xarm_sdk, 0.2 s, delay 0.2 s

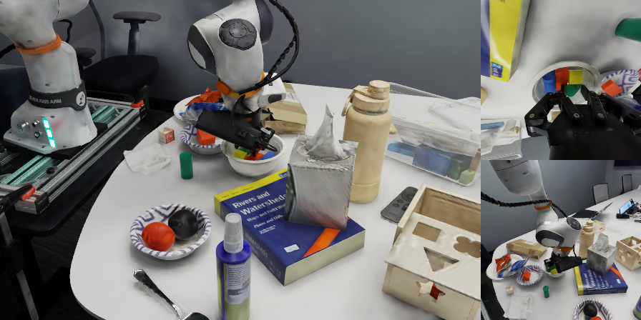R 442 74 49, -6 40 -92, -97 21 15, 46. Camera 689 -820 577, -24 82 -52, 96 28 0
arm.set_servo_cartesian([441.8, 74.0, 48.8, 170.6, 21.7, -105.6])
arm.set_gripper_position(445)

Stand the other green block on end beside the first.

arm.set_servo_cartesian([446.4, 72.5, 58.3, 171.5, 21.9, -105.4])
arm.set_gripper_position(447)
